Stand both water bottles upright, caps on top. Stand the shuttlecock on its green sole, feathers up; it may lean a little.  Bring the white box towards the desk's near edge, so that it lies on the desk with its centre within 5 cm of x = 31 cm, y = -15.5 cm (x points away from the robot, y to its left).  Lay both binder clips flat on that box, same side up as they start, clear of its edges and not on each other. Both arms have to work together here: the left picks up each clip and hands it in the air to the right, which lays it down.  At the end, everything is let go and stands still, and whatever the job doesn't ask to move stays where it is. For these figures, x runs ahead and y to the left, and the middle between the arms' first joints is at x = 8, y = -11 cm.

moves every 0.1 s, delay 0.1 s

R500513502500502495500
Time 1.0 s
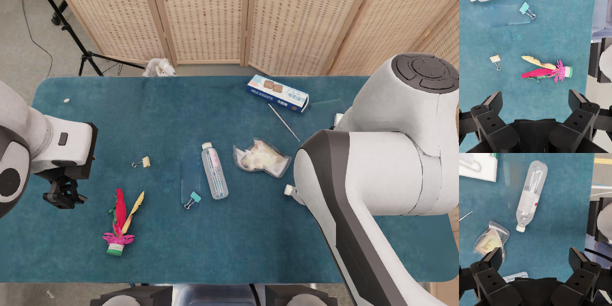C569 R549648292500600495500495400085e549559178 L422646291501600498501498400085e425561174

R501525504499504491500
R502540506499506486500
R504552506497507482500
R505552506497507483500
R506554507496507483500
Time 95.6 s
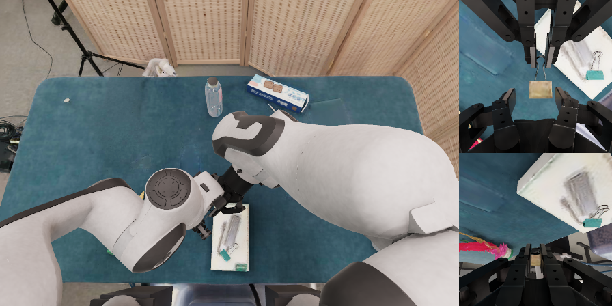C569 R484696282444568453564500423011e541558242 L472693277499600498568499427064e420552210

R548523497507499491490 L472496508490489505500
R547526496507498491490 L468502500488489505500
R538528495505498493490 L462506494486487506500
R530528495503498495490 L459508491485485507500
R520524496501498497490 L468507493487487506500
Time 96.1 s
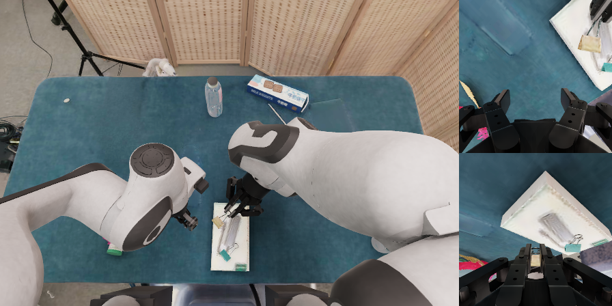C569 R498703282448575459564501423011e543558242 L459693278494599485579495439066e420552211

R514525498500498497490 L467507494487486506500
R509528499499498498490 L465508493486484507500
R506526500499498498490 L472506494488486506500
R504522500 L468507495487485507500
R503517501 L465507494486484507500
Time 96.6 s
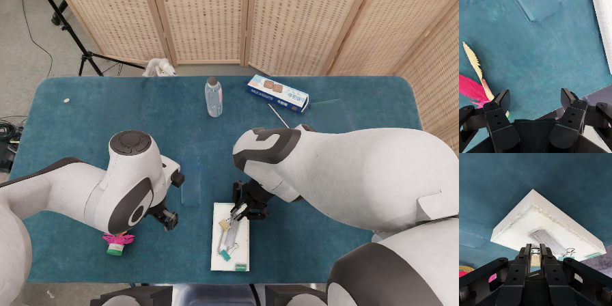C569 R501708281450576459564501423011e543559244 L446696275492595471588493453066e421552215

R502513503 L471505495487486507500
R501511504 L467506495486485507500
R501509504 L463507494485484508500
R501508503 L469506495488487507500
R501505502 L469506496488487507500
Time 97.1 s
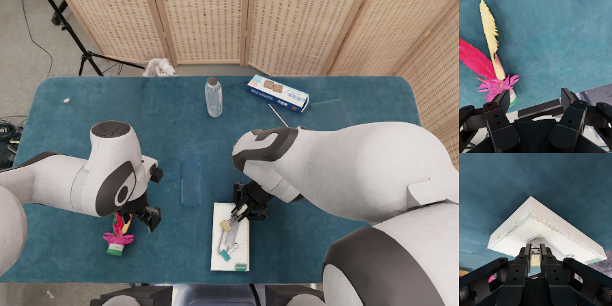C569 R501711281450576459564500423011e543561247 L433698272493589455596493472066e422553221

R501502501 L471505496488488507500
L473503496488489507500
R501498500 L476503498490491507500
R501498500 L479502499491492506500
R501498500 L483501499492494506500
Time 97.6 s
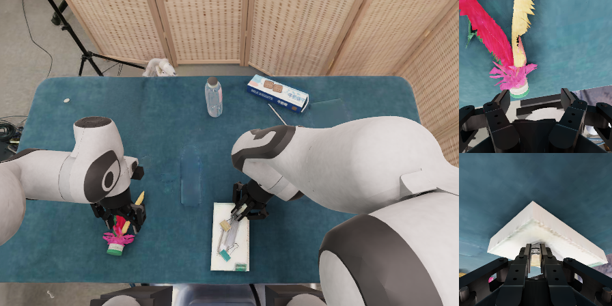C569 R501712281451576458565500424011e543562249 L423701271496584446599495485066e423554229

R501498500 L485500499493495505500
R501498500 L487500499494496505500
R501498499 L488499499494496504500
R501498499 L488499498494496504500
R500498499 L488499498494496504500
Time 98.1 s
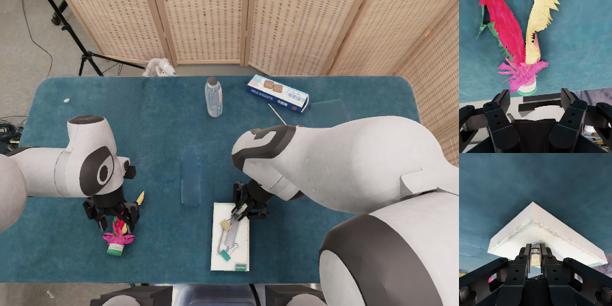C569 R501712282451576458565500424011e543562249 L419701270497581442600497491066e424555233

R500498499 L491498499495497504500
R500498499 L494498500495498504500
R500498499 L496497500496499503500
R500498499 L497497500497500503500
R500498499 L498497500497500503500
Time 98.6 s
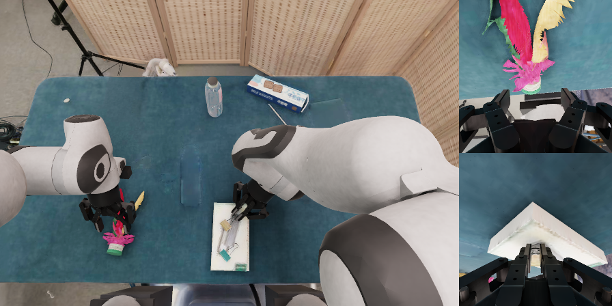C569 R501712282451576458565500424011e543562249 L417702270498580440600498493066e424556235

R500498499 L498497500497500503500
R500498499 L498498501497500502500
R500498499 L498499501
R500499499
R500499498
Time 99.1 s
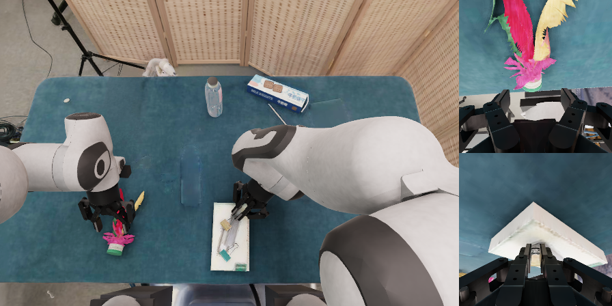C569 R501712282451576458565500424011e543561249 L417701270497578438600499494066e424556236

R500499498
R500499498
R500499498
R500499498
R500500498
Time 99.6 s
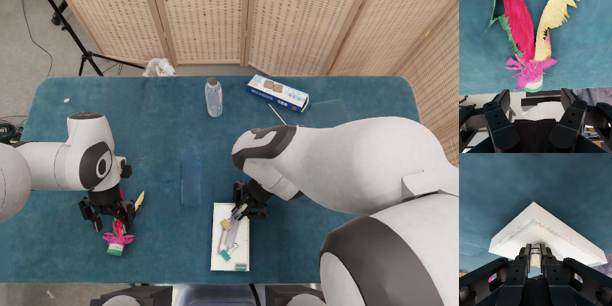C569 R502711282451576458565500424011e543561249 L417701270496578437600500494066e425556237

hold
hold
hold
hold
R500500500500500500523
R500500500500500500523
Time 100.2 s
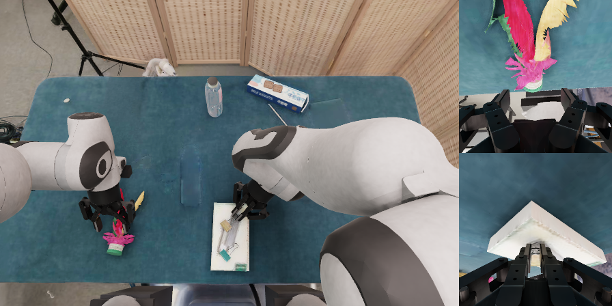C569 R502711281451576458565500424011e543561249 L417701270496578437600500494066e425556237

R500500500500500500523
R500500500500500500513
hold
hold
hold
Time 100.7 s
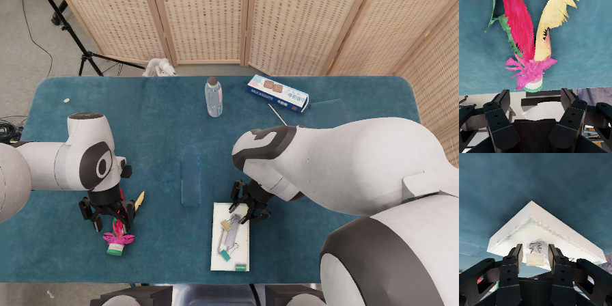C569 R502711281451576458565500424034e543561247 L417701270496578437600500494066e425556237

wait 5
R502487502 L499510491501501500500
R504474504 L497520483501502500500
R508461506 L496529476501503500500
R511453509 L495535472501503500500
R513454508 L494535474500503500500
R521461506 L494532480499503500500
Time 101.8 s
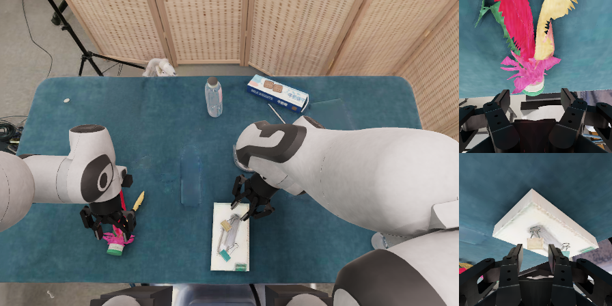C569 R504699283451576457565499424034e544557239 L416708263495579438600500492066e425557238

R526470502 L494527486499503500500
R528478500 L494523491
R526484500 L495520493
R517491500 L495517495
R513494501 L496514497
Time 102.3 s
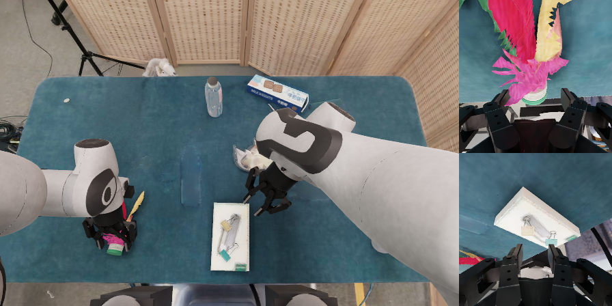C569 R513689284451576458565499424034e547554229 L415713259494578438600501492066e426558241

R511495500 L496512498
R511496500 L496510499
R511495501 L497510499
R511495501 L497510499
R510495502 L497509498
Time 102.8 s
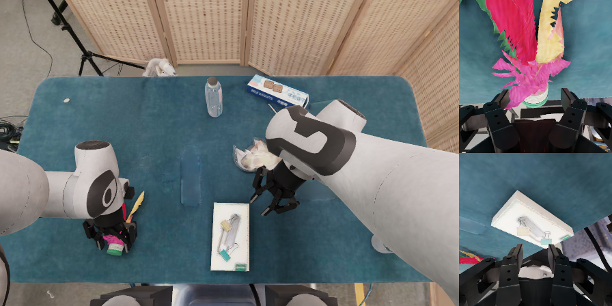C569 R517688284451576457565499424034e547554227 L415714259494578438600501491066e426559243

R510495502 L498507498
R509496502 L499504499
R506497502
R503498502 L502499502
R502499502 L502498503
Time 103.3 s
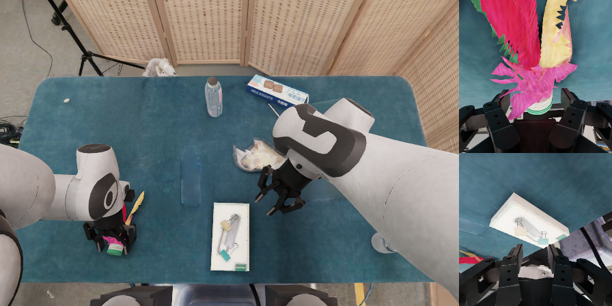C569 R519687284451576458564498423034e548553226 L414716257493578438599501489066e427560245

R501500502 L502498503
R501500502 L502498503
L502498502
L502498501
L502498500
L502498500
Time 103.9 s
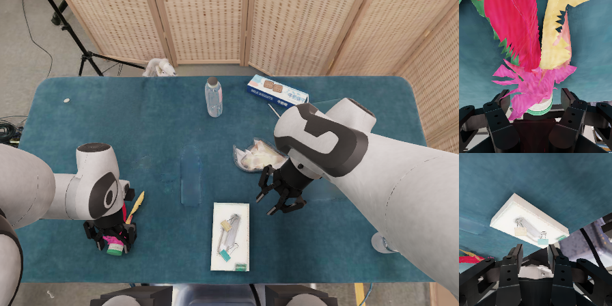C569 R520687284451576458565500424034e548553226 L414716258493578438599501490066e427560245

L502498500
L501498500
hold
hold
L501498499
L501498499
L501498499
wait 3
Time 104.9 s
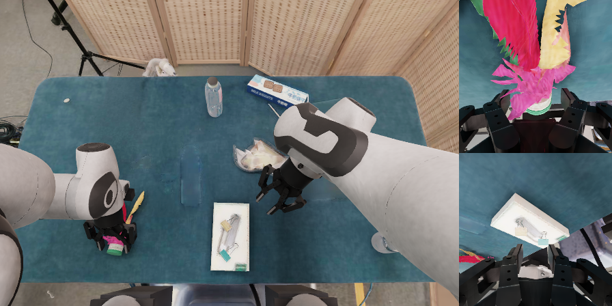C569 R520686284451576458565500424034e548553226 L414716258494578438599500490066e427560245

hold
hold
hold
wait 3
L500501499500500500460
L500501499500500500460
